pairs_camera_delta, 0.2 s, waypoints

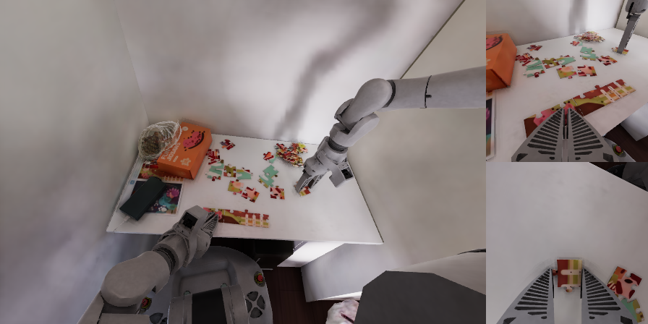R 237 97 755, -15 61 78, -90 24 -36, 51. L -95 176 627, 28 -10 96, 86 47 -20, 5. Base. Head -14 52. Camera 625, 15 -62 -77

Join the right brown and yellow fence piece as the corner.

R: position x=+4 y=-14 z=-17 rotation rx=+0.1 ry=+0.1 rz=-0.2 grip=-3 | L: position x=+0 y=+0 z=+0 rotation rx=+0.1 ry=+0.0 rz=+0.0 grip=+1 | base forward=+0 left=+0 turn_left=+0.0 | head pan=+0.0 tilt=-0.1
